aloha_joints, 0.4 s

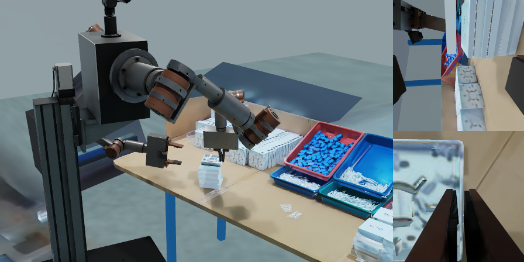R joints -39 84 29 -83 43 90 19, 509 -37 131, 14 18 -97, 81 -59 1, 5. L joints -38 -114 116 -101 49 -24 81, 368 102 116, 80 -59 -10, -8 6 -99, 72. Torso joints 581. Base. Camera -326 -1639 910, 38 86 -34, 91 -41 0
[-0.669, -1.998, 2.031, -1.763, 0.859, -0.411, 1.420, 1.00, -0.683, 1.464, 0.510, -1.441, 0.743, 1.568, 0.325, 0.06, 0.581, 0.000, 0.000, 0.000]

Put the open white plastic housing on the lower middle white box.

[-0.669, -1.998, 2.031, -1.763, 0.859, -0.411, 1.420, 1.00, -0.707, 1.487, 0.509, -1.411, 0.718, 1.544, 0.321, 0.00, 0.581, 0.000, 0.000, 0.000]
